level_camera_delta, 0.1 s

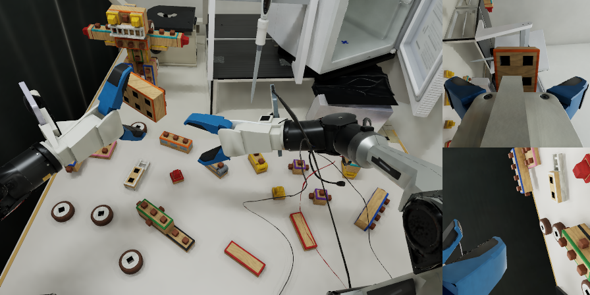R -30 485 448, -89 34 29, 28 93 -24, 87. L -143 397 471, 57 -5 82, 2 -100 -7, 59. Camera 705, 4 75 66, 100 -5 0

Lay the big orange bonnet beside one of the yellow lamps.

R496463486493496514501 L506526506484506490459
